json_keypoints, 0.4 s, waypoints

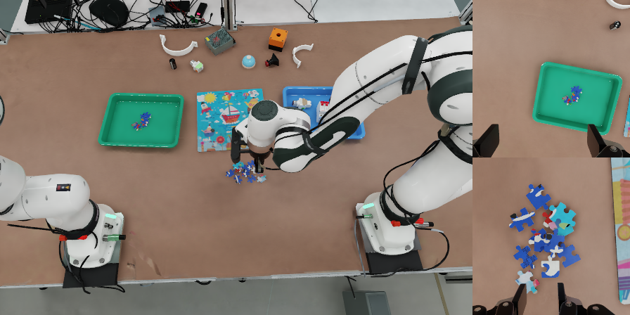R 184 -76 82, -1 1 -100, 100 -7 -1, 35. L 530 491 506, 0 4 -100, 10 -99 -4, 90. Camera -233 9 1076, 41 0 -91, -4 -100 -1
{"right": {"points": [185.5, -77.1, 202.1, 156.6, -74.4, 82.4, 211.8, -78.3, 81.8]}, "left": {"points": [529.8, 486.7, 625.7, 535.7, 436.9, 503.7, 524.5, 545.9, 507.9]}}

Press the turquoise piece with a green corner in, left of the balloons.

{"right": {"points": [186.6, -72.5, 207.0, 158.0, -70.6, 87.3, 213.2, -74.4, 86.8]}}
